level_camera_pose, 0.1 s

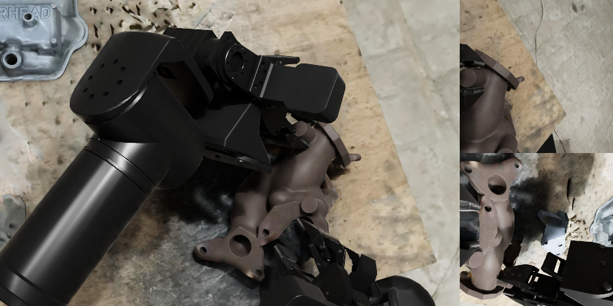R 173 750 62, -27 67 69, 55 -48 68, 32. L 181 760 203, 66 74 -12, -31 12 -94, 23. Camera 851, 12 97 22, 99 -12 0
R543688266473567569555452568032 L545690301566574488469512406023

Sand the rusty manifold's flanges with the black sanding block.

R543688266472568568556454569000 L545690301566574488469512406000
